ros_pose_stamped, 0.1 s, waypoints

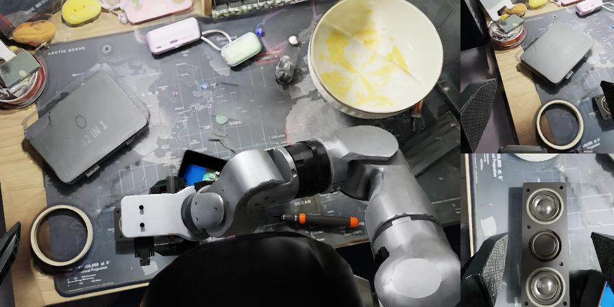R 133 106 53, 7 61 -79, 99 -12 -1, 67. L 164 283 181, 75 -30 -59, -36 -93 1, 82. Camera 104 6 719, 15 -3 -99, -19 -98 0
right_pose: {position: {x: 0.1334, y: 0.1064, z: 0.0534}, orientation: {x: -0.707, y: -0.629, z: -0.239, w: 0.216}}
right_gripper: {position: 0.0672}
left_pose: {position: {x: 0.1637, y: 0.2834, z: 0.1806}, orientation: {x: 0.878, y: -0.162, z: 0.442, w: 0.089}}
left_gripper: {position: 0.0822}

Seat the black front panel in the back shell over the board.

right_pose: {position: {x: 0.1320, y: 0.1097, z: 0.0320}, orientation: {x: -0.708, y: -0.628, z: -0.241, w: 0.216}}
right_gripper: {position: 0.0675}
left_pose: {position: {x: 0.1636, y: 0.2835, z: 0.1806}, orientation: {x: 0.878, y: -0.163, z: 0.442, w: 0.089}}
